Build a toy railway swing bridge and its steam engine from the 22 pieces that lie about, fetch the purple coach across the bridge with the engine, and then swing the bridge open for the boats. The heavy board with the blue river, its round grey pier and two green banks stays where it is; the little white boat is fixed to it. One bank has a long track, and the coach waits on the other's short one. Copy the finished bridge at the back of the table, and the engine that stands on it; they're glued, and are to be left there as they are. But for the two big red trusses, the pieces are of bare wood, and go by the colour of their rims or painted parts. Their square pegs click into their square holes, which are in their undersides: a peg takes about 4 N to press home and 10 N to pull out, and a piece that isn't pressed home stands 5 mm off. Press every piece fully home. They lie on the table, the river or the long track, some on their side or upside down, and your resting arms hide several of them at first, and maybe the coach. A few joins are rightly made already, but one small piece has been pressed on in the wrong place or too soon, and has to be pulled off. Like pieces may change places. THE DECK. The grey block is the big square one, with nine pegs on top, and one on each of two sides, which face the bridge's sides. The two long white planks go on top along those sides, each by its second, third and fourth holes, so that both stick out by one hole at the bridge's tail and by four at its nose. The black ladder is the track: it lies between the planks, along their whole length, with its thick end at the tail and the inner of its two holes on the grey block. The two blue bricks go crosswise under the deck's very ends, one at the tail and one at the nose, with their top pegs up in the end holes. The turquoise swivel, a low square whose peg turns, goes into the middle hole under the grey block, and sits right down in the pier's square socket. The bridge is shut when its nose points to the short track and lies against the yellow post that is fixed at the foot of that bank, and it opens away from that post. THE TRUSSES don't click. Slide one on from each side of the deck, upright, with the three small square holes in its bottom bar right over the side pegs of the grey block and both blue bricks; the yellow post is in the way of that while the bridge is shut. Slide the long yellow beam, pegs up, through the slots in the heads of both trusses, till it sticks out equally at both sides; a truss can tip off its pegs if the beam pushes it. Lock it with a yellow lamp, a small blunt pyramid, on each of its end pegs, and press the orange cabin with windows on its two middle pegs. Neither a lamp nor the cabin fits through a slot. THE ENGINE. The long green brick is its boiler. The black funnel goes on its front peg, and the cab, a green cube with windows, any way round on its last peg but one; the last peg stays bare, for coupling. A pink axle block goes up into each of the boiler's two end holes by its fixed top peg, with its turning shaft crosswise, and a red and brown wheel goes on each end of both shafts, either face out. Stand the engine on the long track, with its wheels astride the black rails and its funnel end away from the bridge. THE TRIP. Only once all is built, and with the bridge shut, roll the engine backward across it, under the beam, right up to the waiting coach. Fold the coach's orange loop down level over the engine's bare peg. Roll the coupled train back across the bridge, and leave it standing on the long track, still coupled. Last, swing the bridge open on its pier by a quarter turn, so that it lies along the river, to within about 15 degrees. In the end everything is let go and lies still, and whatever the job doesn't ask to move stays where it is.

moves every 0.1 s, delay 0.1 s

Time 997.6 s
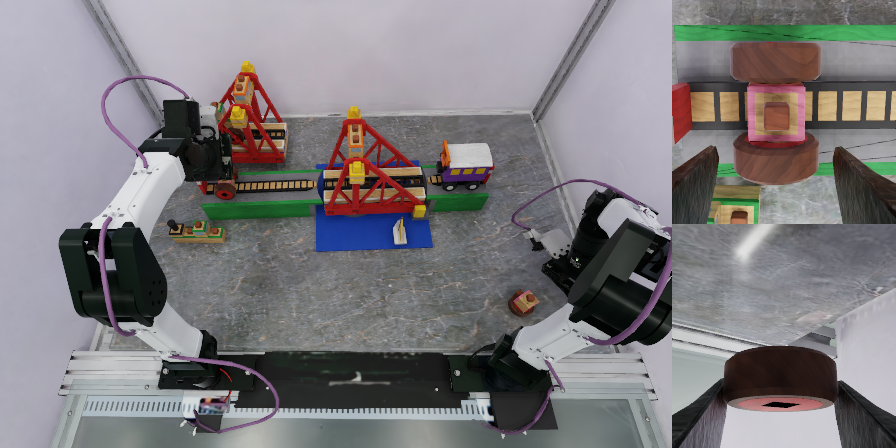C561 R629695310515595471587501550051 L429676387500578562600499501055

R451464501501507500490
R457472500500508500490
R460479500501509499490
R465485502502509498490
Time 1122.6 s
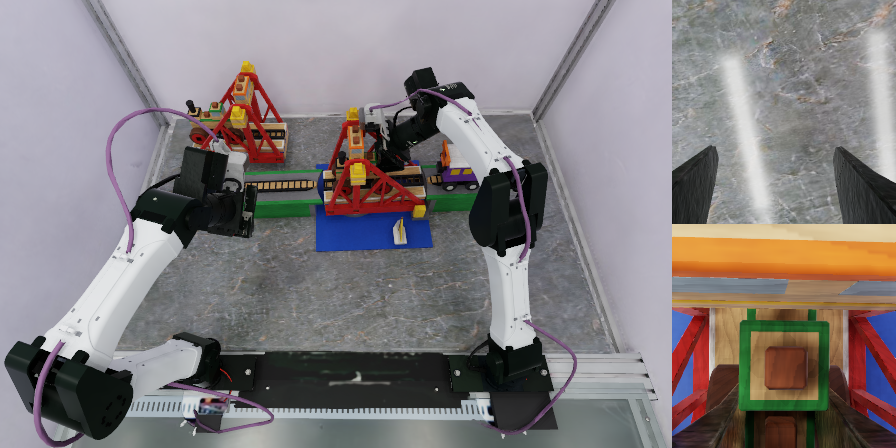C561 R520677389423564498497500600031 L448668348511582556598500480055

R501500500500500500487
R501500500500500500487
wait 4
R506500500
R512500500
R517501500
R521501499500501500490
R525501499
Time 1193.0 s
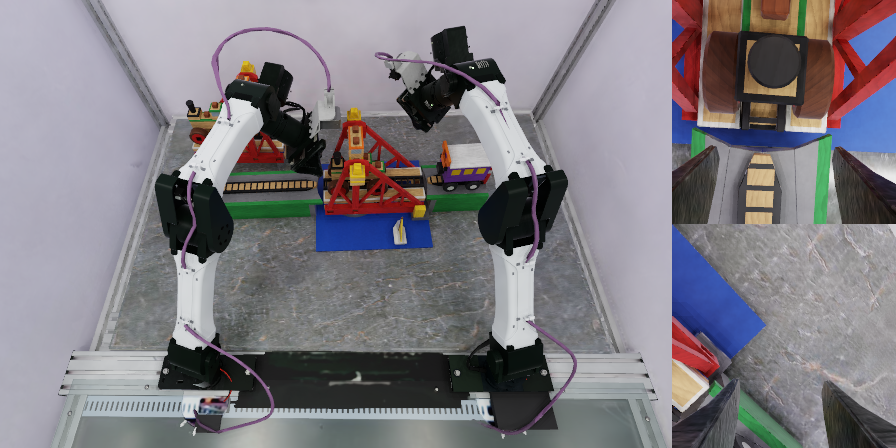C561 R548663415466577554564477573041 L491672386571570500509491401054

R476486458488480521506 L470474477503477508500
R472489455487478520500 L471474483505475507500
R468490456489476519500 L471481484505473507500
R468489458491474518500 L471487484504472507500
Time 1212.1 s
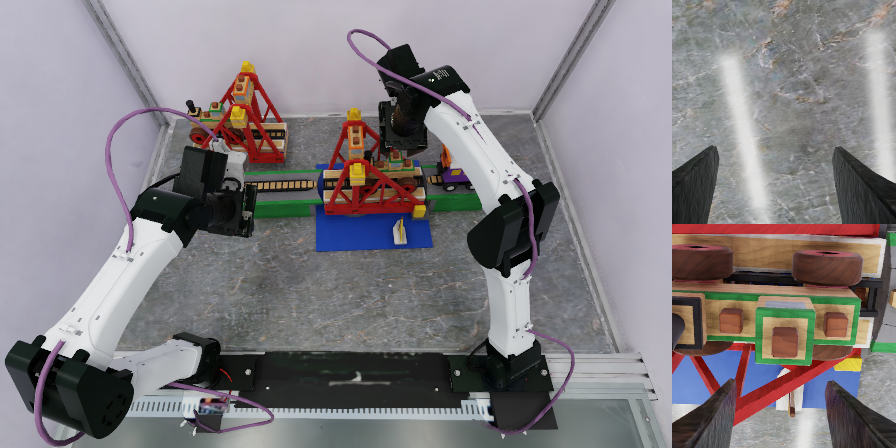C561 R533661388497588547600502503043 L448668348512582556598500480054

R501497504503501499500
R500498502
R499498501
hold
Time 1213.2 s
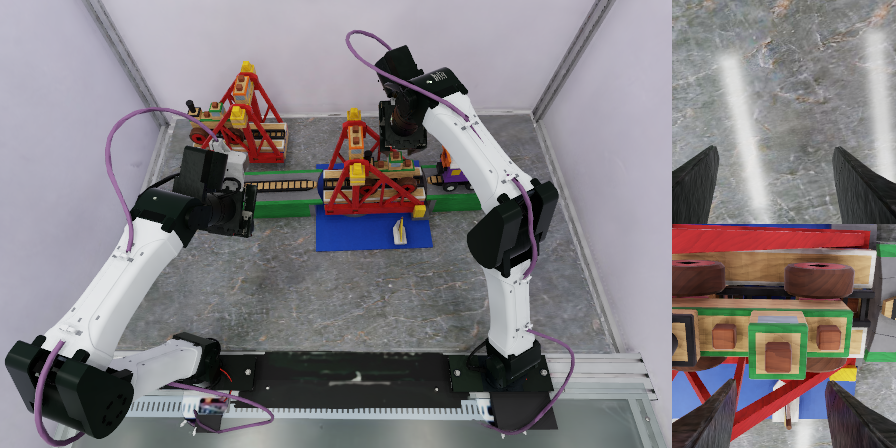C561 R533662389499587550600500502043 L448668348512582556598500480054

R500497499
R500497499
R500497499
R500497499
R500497499
R500497499
R500497499
R500505501
R499512502
R499518504
R498516506
R497514508
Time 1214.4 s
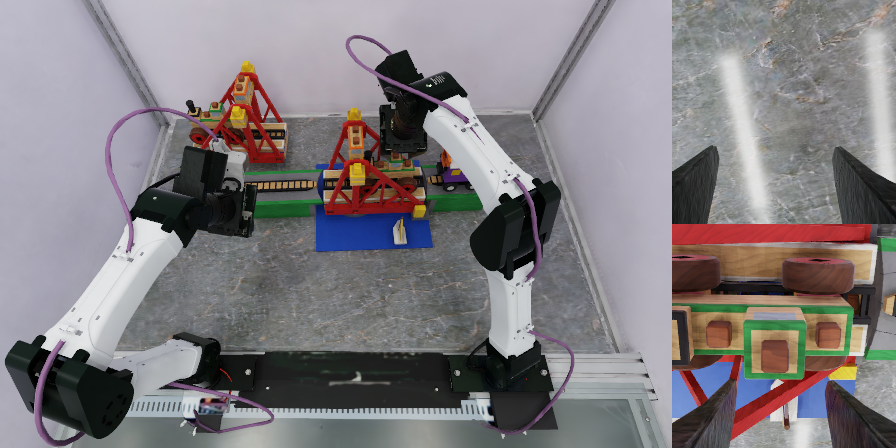C561 R534665388500587549600499502043 L448668348512582556598500480054

R498511509
R498512508
R499511507
R499511507
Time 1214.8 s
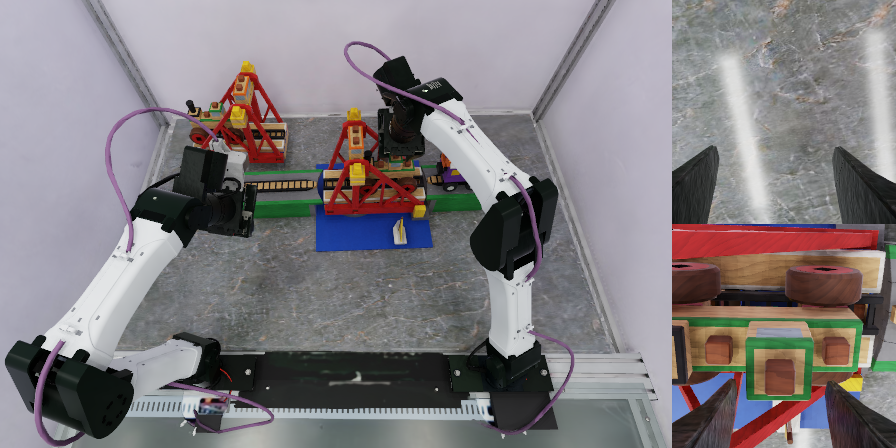C561 R533668390500587549600500502043 L448668348512582556598500480054

R500511507
R500509507
R500506506
R501504505
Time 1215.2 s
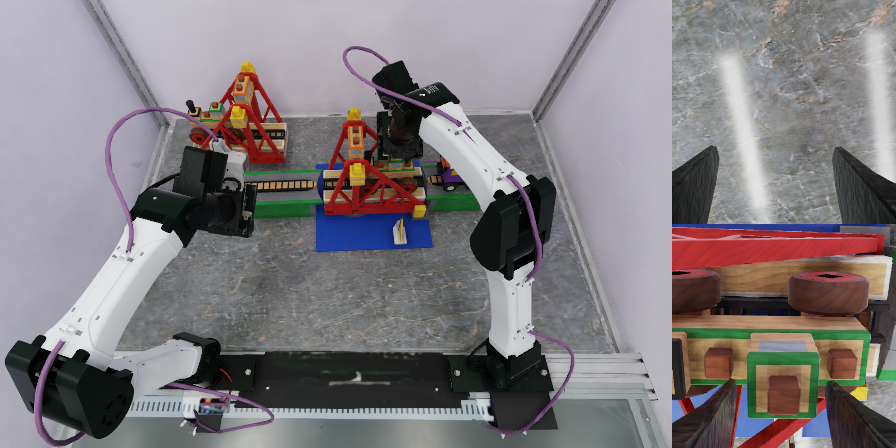C561 R533670390499587549600500502043 L448668348512582556598500480054

R501504504
R501504504
R501504503
R501503503
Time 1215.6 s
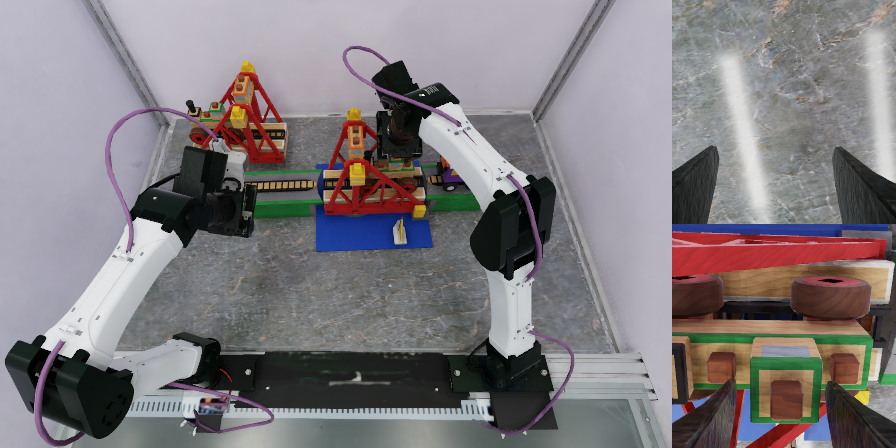C561 R532670391499587550600500502043 L448668348512582556598500480054

R501503502
R501503501
R501502501
R502502501
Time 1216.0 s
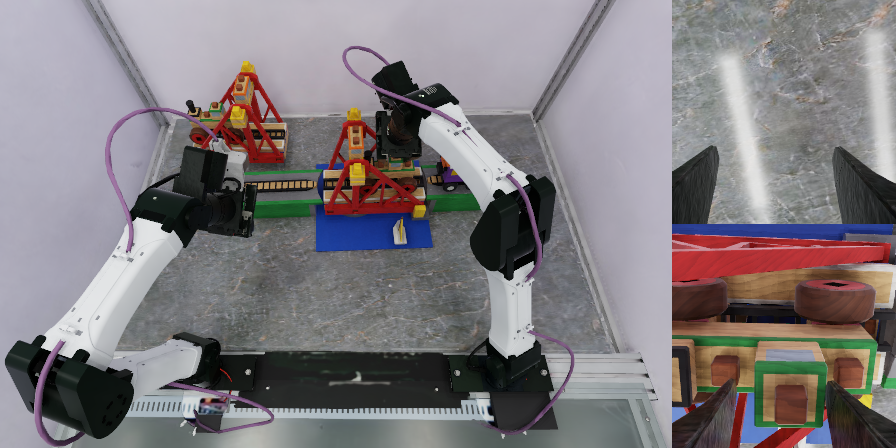C561 R532671391498586550600501502043 L448668348512582556598500480054

R502501501
hold
hold
hold
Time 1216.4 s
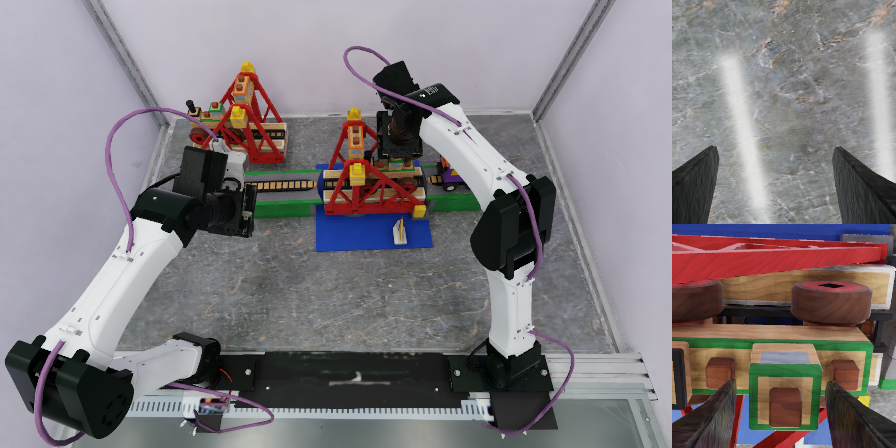C561 R533671391498587550600501502043 L448668348512582556598500480054

hold
R499501500499499500475
R499501500499499500475
R499501500500500500482
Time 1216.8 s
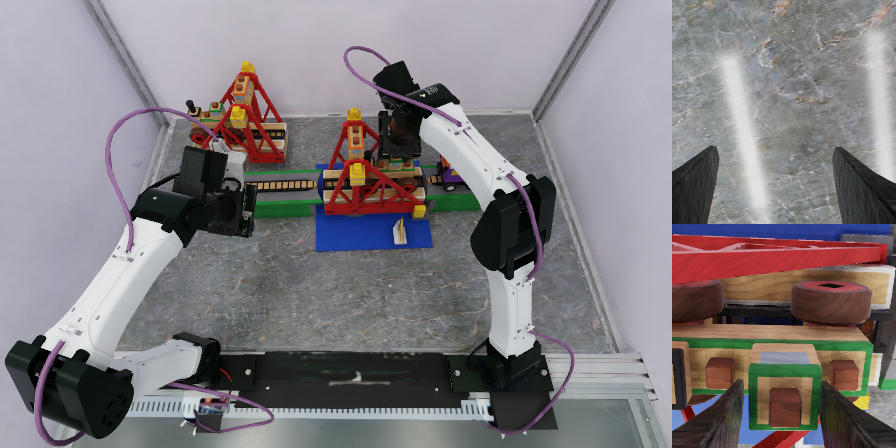C561 R533671391498587550600501503033 L448668348512582556598500480054

R499501500500500500487
R499501500500500500487
R499501500500500500487
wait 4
R506500500
R513500499
R522500499
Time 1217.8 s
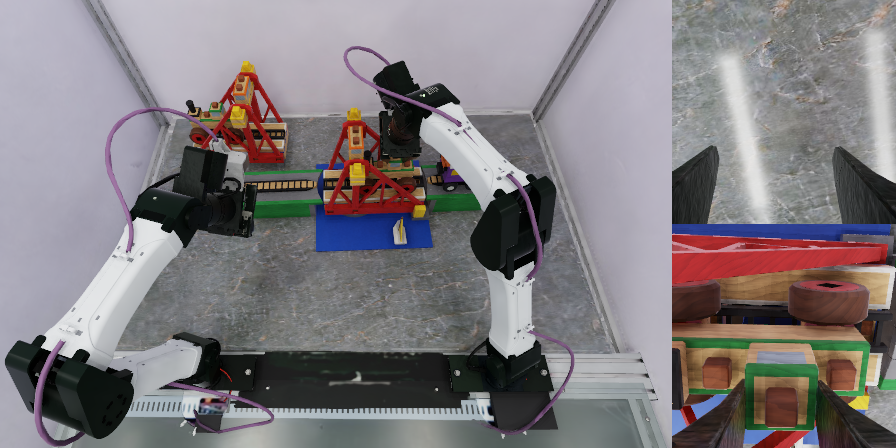C561 R533671391498587550600501503031 L448668348512582556598500480054

R528500499
R526500499
R520500498
R514500498
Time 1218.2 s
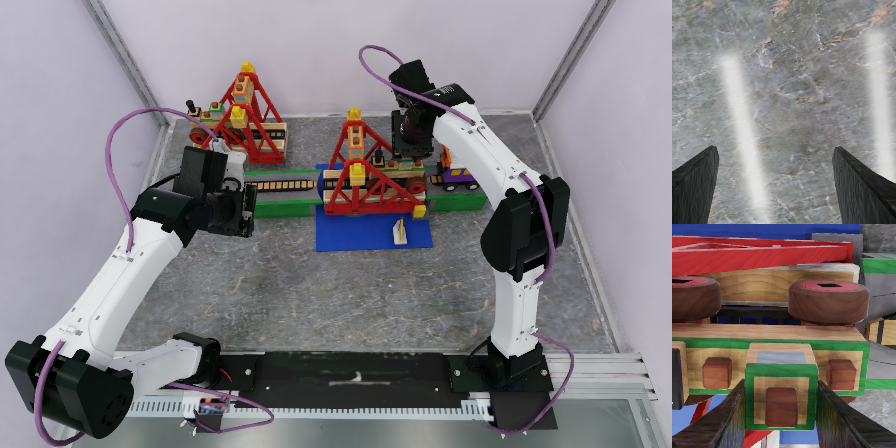C561 R540671392499587550600501502031 L448668348512582556598500480054

R511500498
R511500498
R511500498
R510500498
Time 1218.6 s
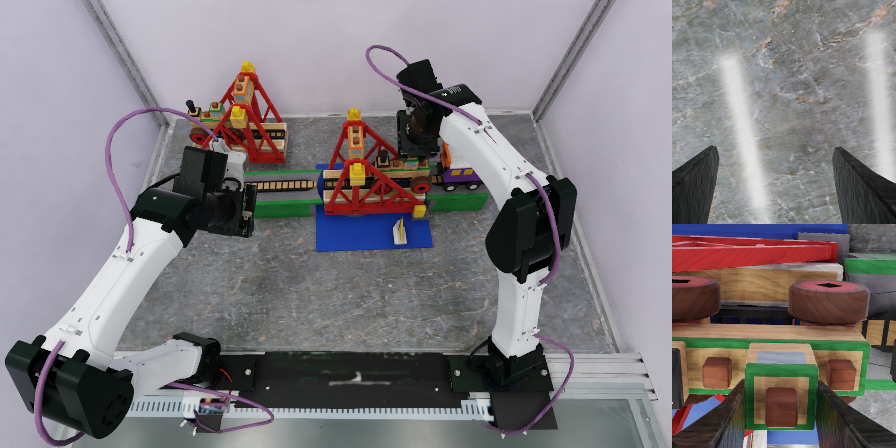C561 R542671392498587550600501503031 L448668348512582556598500480054

R509500498
R509500498
R510500498
R510500498
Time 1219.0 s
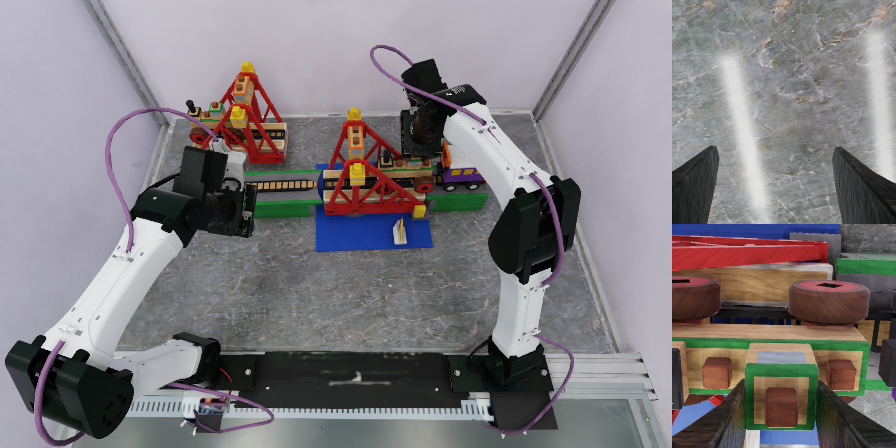C561 R544671392498587550600501503031 L448668348512582556598500480054

R510500498
R510500498
R508500498
R506500497
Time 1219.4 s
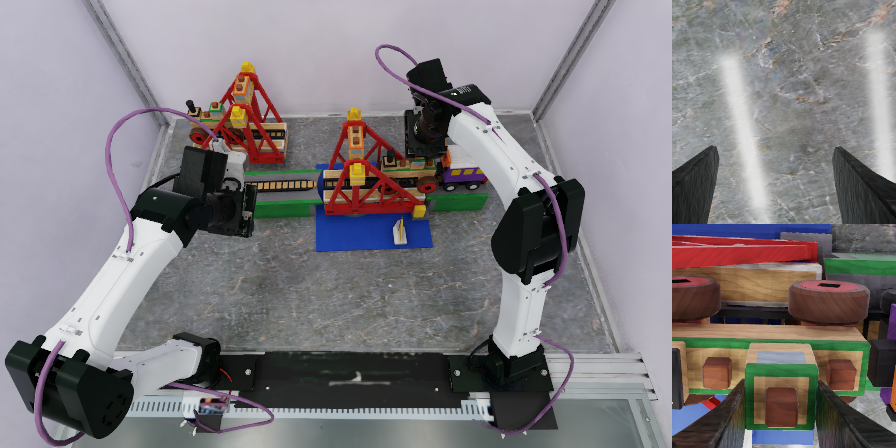C561 R546671392498587550600501503031 L448668348512582556598500480054

R505500497
R505500498
R505500498
R505500498
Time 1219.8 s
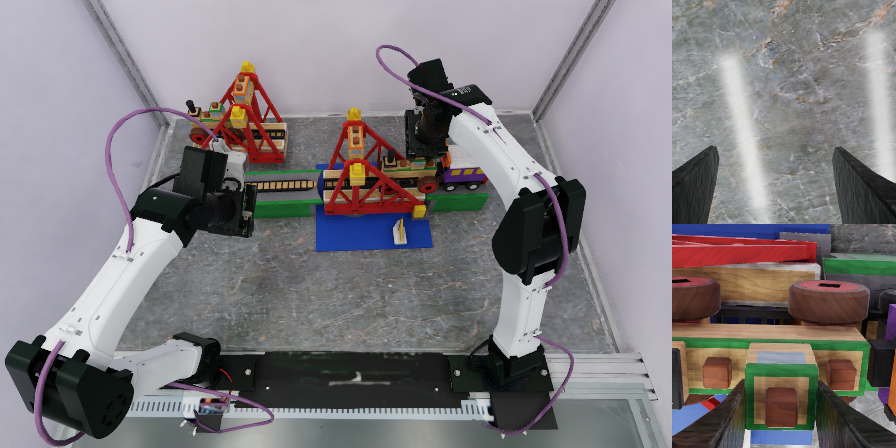C561 R546671392498587550600501503031 L448668348512582556598500480054

R504500498
R502500498
R500500498
R499500498
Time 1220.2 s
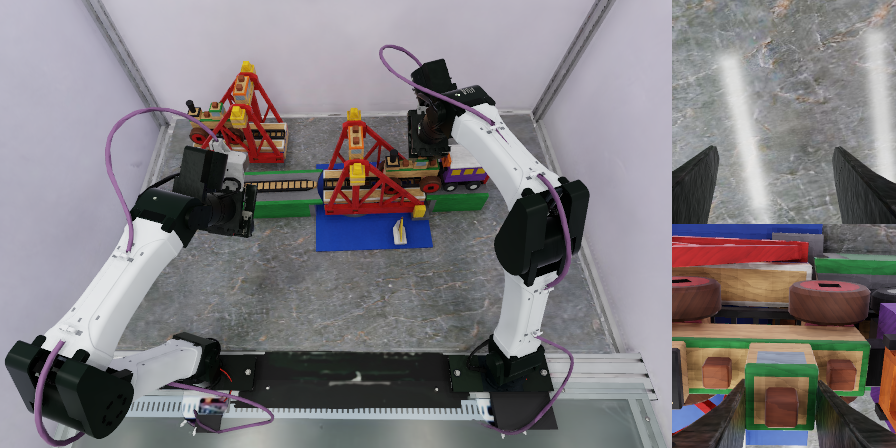C561 R548671392498586550600501503031 L448668348512582556598500480054

R499500498
R499500498
R499500498
R499500498
R499500498
R499500498
R499500498
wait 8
R500500499500500500508
R500499500
R500499500500500500514
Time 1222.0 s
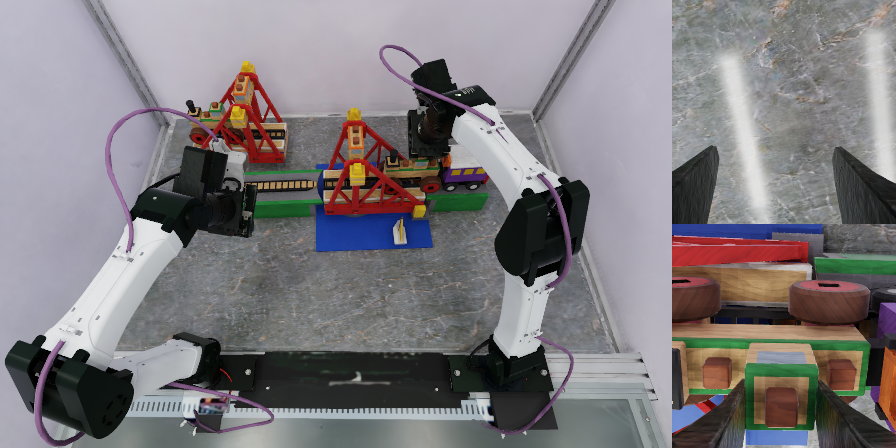C561 R548671392498586550600501503031 L448668348512582556598500480054

R500500501500500500512
R500499502501500500509
R499498505
R499497506
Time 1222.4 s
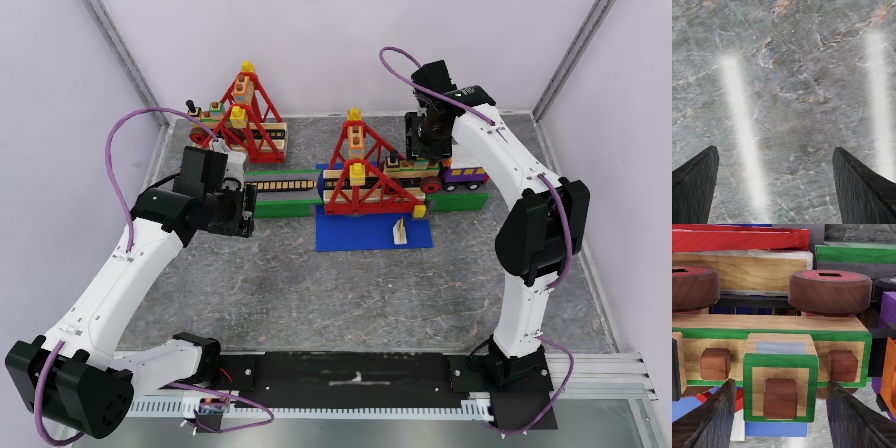C561 R548671390498588548600501503043 L448668348512582556598500480054

R499497506
R498487502
R497476498
R504459494503500500493
R512444491502500500493
R528444489501500499468
R542451486499499499473
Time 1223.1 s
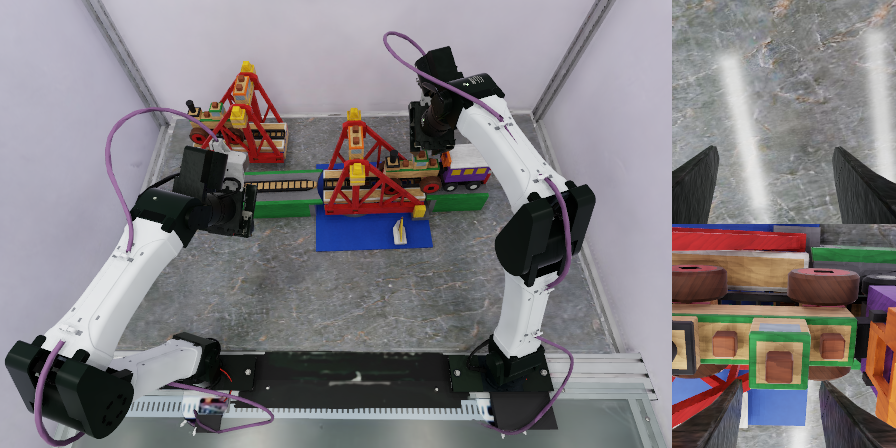C561 R548661390497586551600502503033 L448668348512582556598500480054

R547477484497498498472
R541495485496497497490
R527504487496496498495
R514507491497495498500
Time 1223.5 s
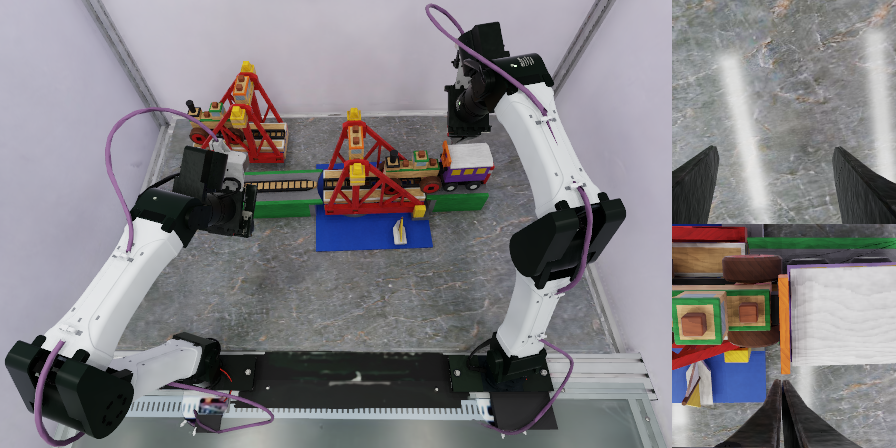C561 R563651388499585552600502499000 L448668348512582556598500480054

R506510496498495499500
R503511499499496499500
R504509502501497500500
R503507504502497500500
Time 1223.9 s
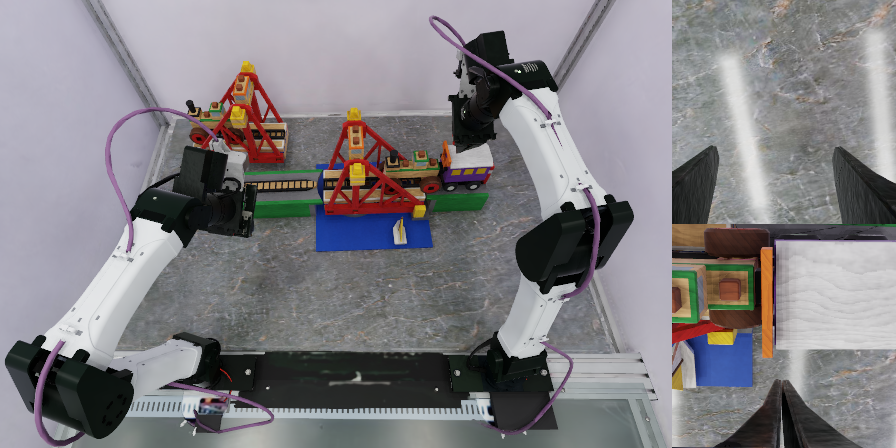C561 R564655385498588548600501503000 L448668348512582556598500480054

R503505505503498500500
R503505505503498500500
R503505505503498500500
R502503505503498500500
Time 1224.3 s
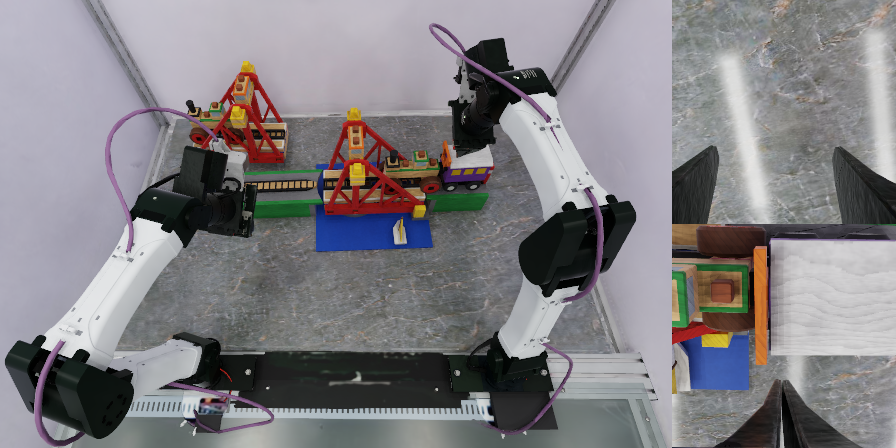C561 R565658384498588548600501503000 L448668348512582556598500480054

R502500505503498500500
R501498505503498500500
R501497504502498500500
R501498504
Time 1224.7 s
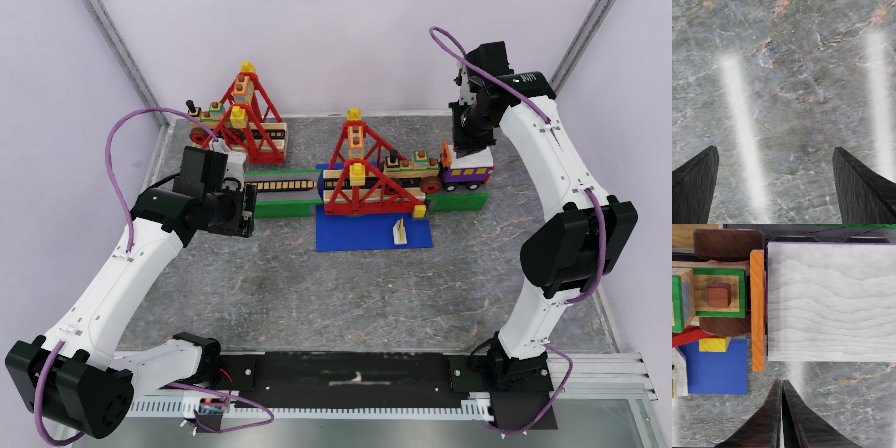C561 R565659385498587549600501503000 L448668348512582556598500480054

R501498503
R501498503
R500498503
R500498502
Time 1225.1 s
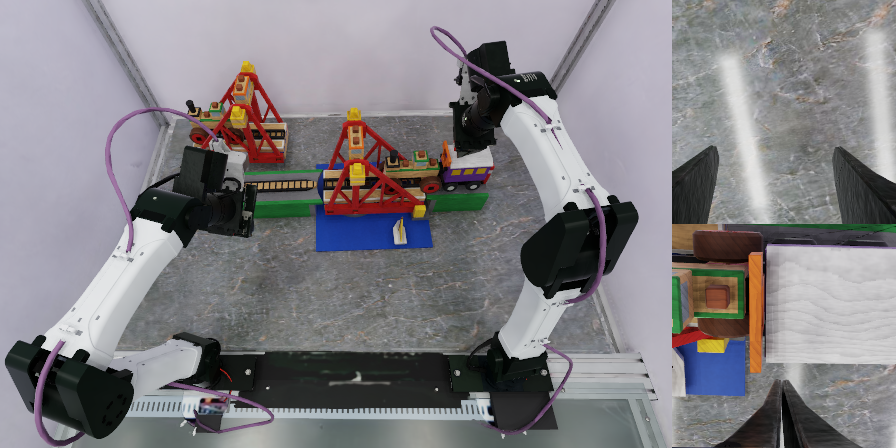C561 R566659385497587549600501504000 L448668348512582556598500480054

R500499502
R500499502
R500499501
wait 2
R500505501
R500511501
R501517501
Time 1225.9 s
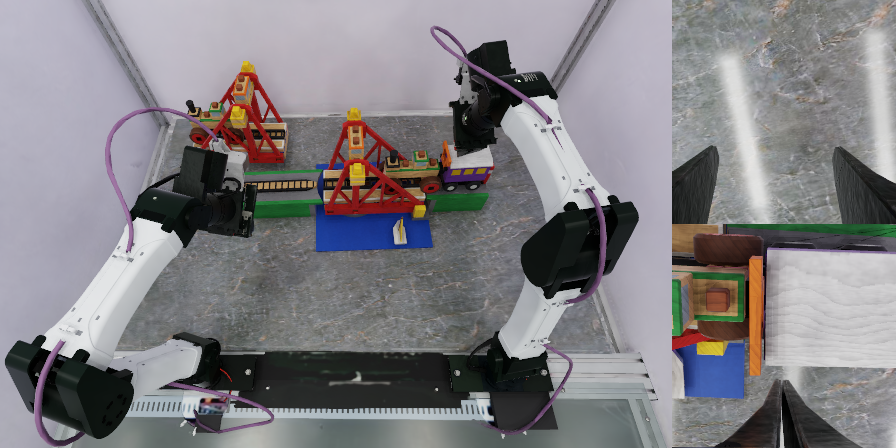C561 R566659386497587550600501505000 L448668348512582556598500480054

R501522499
R498518498
R493512499
R489506498
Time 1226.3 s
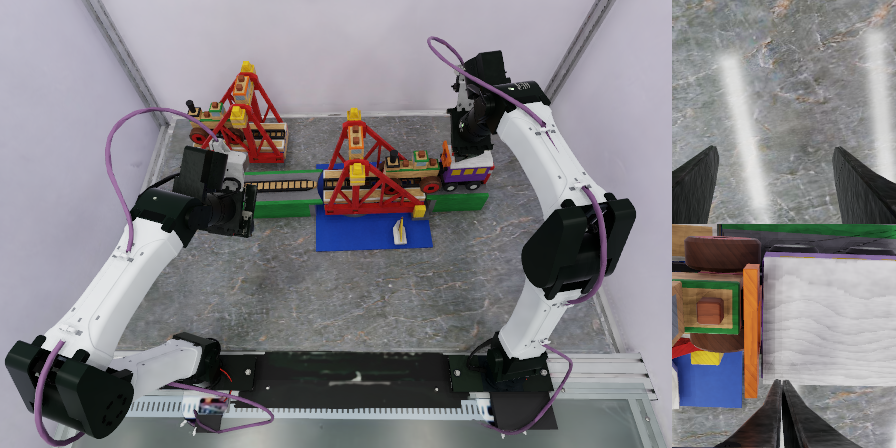C561 R566664386497587549600501505000 L448668348512582556598500480054

R487504497
R483504496
R482505494
R483507494
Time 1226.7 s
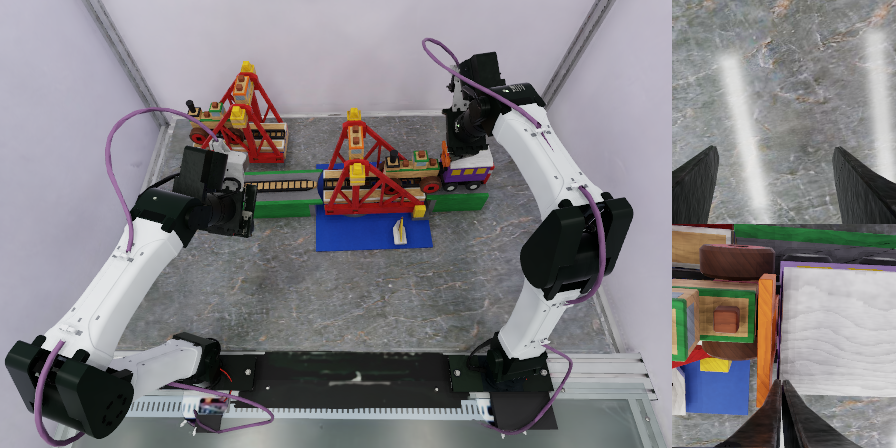C561 R563664387496586550600501507000 L448668348512582556598500480054

R485509495499503499500
R486512495499503499500
R487515495498503499500
R489517495498503499500
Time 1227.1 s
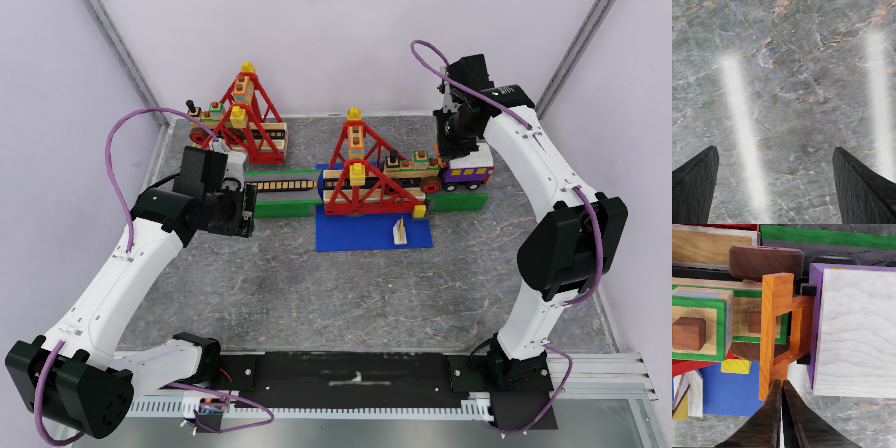C561 R558665386495586551600501507000 L448668348512582556598500480054

R490517496498503499500
R493516496498503498500
R494516496498503498500
R495517496498503498500
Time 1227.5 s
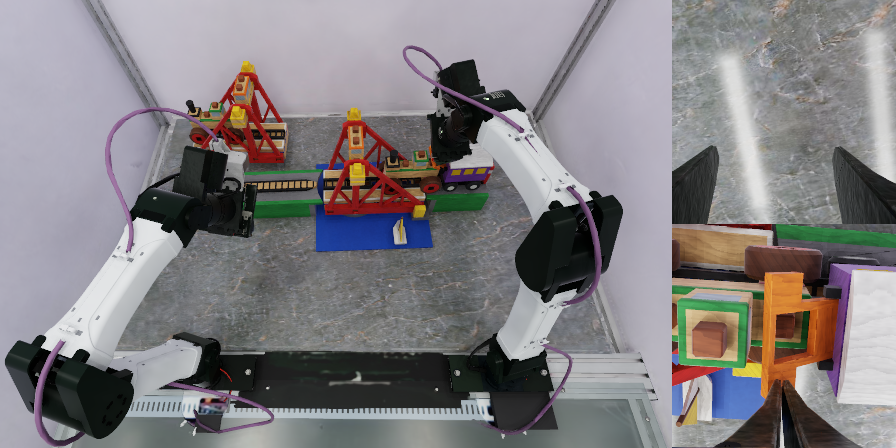C561 R556667386495586551600502507000 L448668348512582556598500480054

R495519496498503499500
R496519496498503499500
R497518496498503498500
R498514497498502498500
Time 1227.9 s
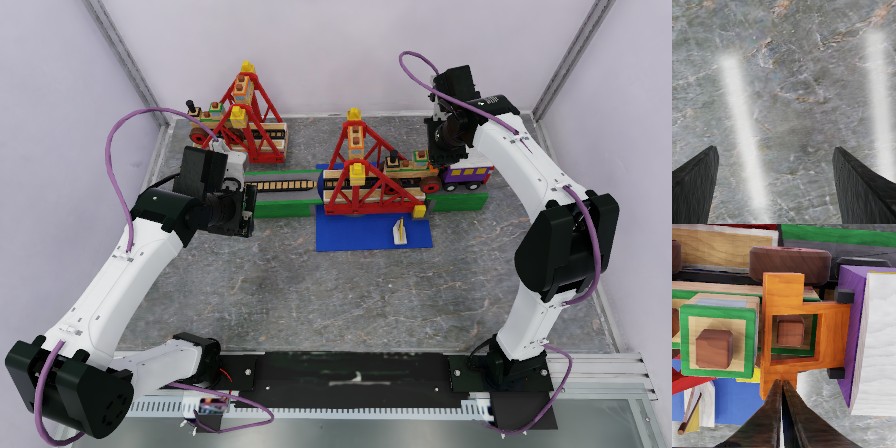C561 R555670386495586551600502507000 L448668348512582556598500480054

R498512497498502498500
R498511496498502498500
R499511496498502498500
R499511495498502498500
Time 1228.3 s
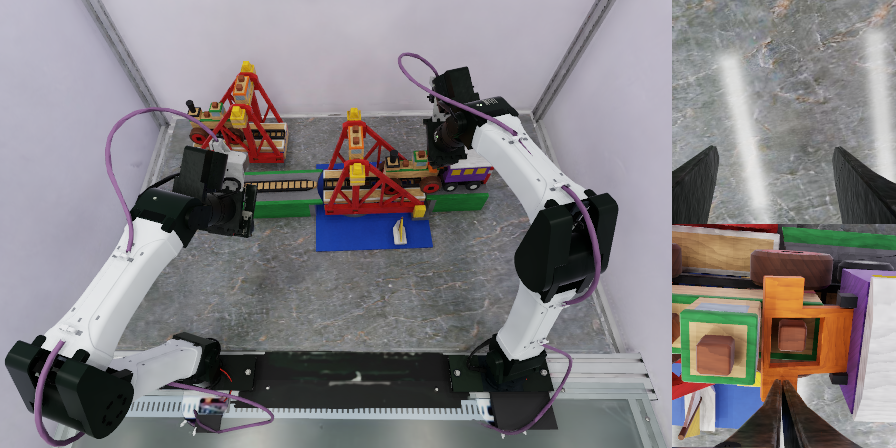C561 R555670386495586552600502507000 L448668348512582556598500480054

R499511495498502498500
R499509495498502498500
R500505497
R500503498
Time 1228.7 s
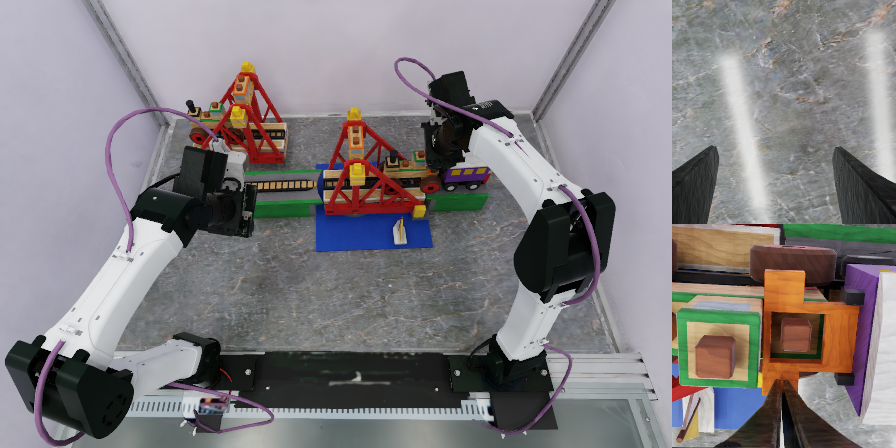C561 R554672386497586551600500506000 L448668348512582556598500480054

R500503498
R501503498
R501503498
R501503498
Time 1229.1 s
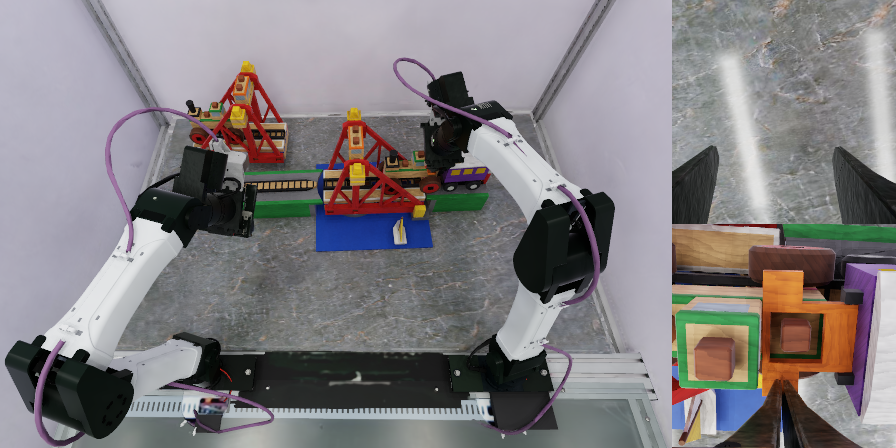C561 R554672386498586551600500505000 L448668348512582556598500480054

R501503498
R501503498
R501502498
R501502498
R501502498
R501502498
R501502498
R501502498
R501502498
R501502498
R501502498
R501502498
R502490497
R503478495
R505466494498501500500
R505456496
R502461503503501502500
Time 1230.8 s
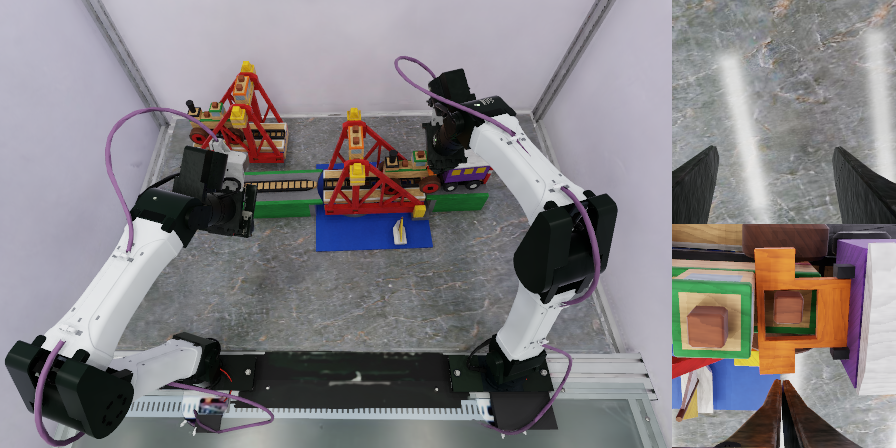C561 R555669383499588548600499505000 L448668348512582556598500480054

R500477504503500502500
R500491504
R499492506
R498491509504500502500
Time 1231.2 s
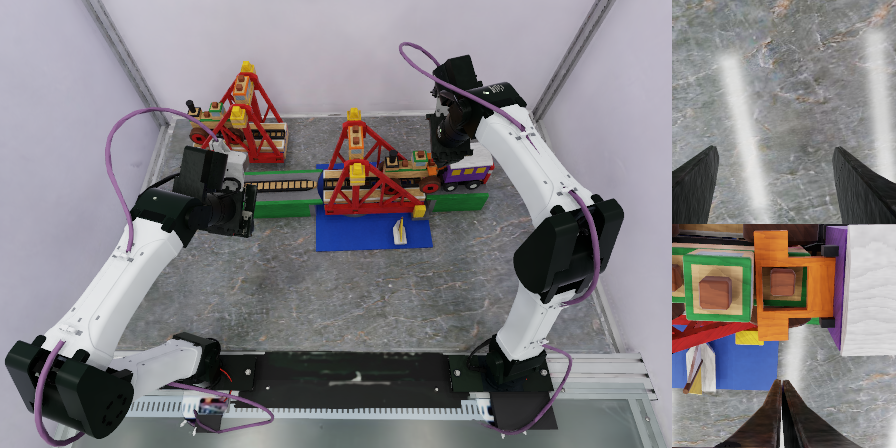C561 R555663381499588547600499505000 L448668348512582556598500480054

R498491510504500502500
R498491511504500502500
R498491510504500502500
R497495507503500502500
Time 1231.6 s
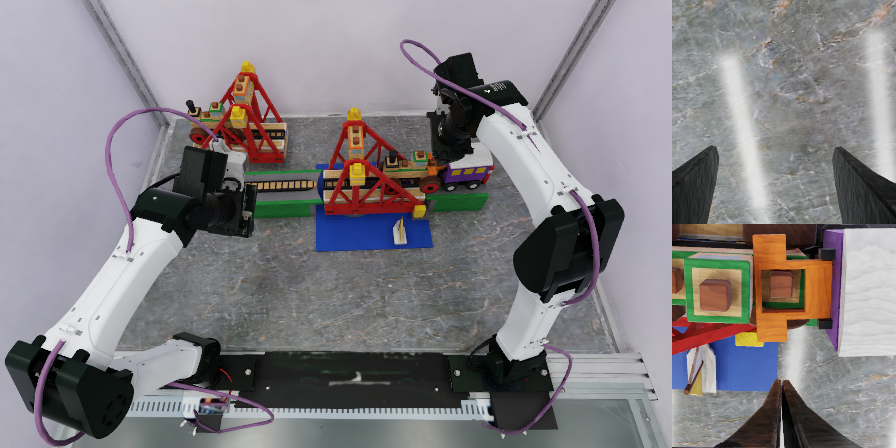C561 R556662382499588548600499504000 L448668348512582556598500480054

R497498504
R497499503
R498499503
R499500502
